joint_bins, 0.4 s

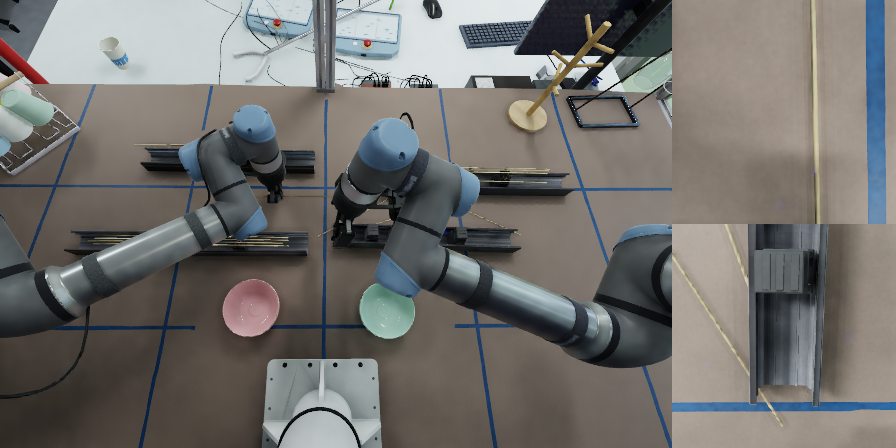R joints 33 -49 98 -86 116 162, 426 -32 155, 0 24 -97, -100 1 1, 88. L joints -40 -139 -67 -104 -116 -150, 569 130 16, 0 0 -100, 100 -1 0, 15. Camera 164 -16 808, 37 -2 -93, -1 -100 2

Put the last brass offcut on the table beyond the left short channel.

128 128 128 128 128 128 254 128 128 128 128 128 128 41
